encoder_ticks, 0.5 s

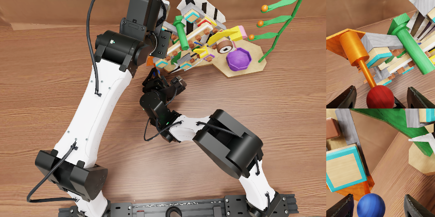R joints 48 127 65 41 47 74, 458 43 111, 98 -3 -19, -18 -52 -84, 51. L joints -25 107 117 -56 -3 -3, 459 43 326, 64 -25 -73, -37 -93 0, 52. Camera 44 46 888, 34 -2 -94, -6 -100 0
2589,3496,2787,2518,2587,2891,51,1758,3265,3383,1412,2011,2012,52

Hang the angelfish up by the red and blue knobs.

2588,3495,2798,2515,2584,2894,50,1760,3271,3384,1412,2011,2013,50
